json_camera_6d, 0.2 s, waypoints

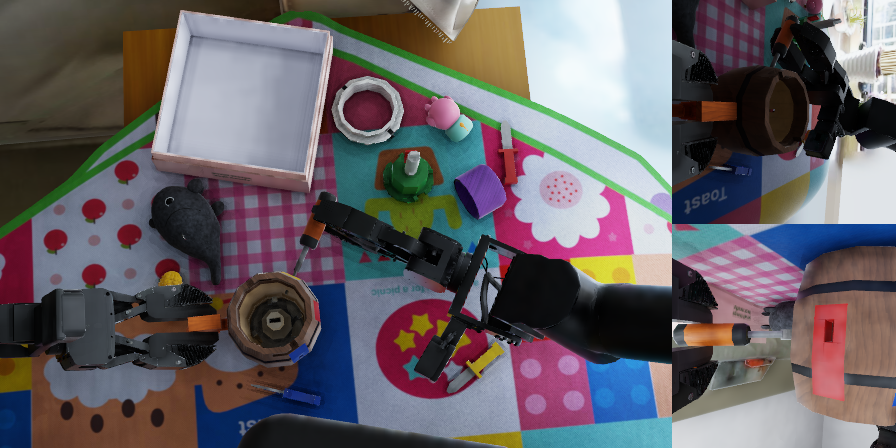R -14 -10 1083, -91 -38 15, -8 -19 -98, 20. L -148 115 1050, 88 2 48, 11 97 -23, 16. Camera 1115, 0 -23 -97
{"right": {"position": [-0.014, -0.010, 1.083], "rotation": [-0.401, 0.905, -0.143, -0.085, -0.192, -0.978], "gripper": 0.020}, "left": {"position": [-0.148, 0.115, 1.050], "rotation": [0.470, -0.257, -0.844, 0.108, 0.966, -0.234], "gripper": 0.016}}

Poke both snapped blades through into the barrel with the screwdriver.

{"right": {"position": [-0.013, -0.007, 1.084], "rotation": [-0.397, 0.906, -0.149, -0.085, -0.198, -0.977], "gripper": 0.000}, "left": {"position": [-0.148, 0.115, 1.050], "rotation": [0.471, -0.257, -0.844, 0.109, 0.966, -0.234], "gripper": 0.000}}
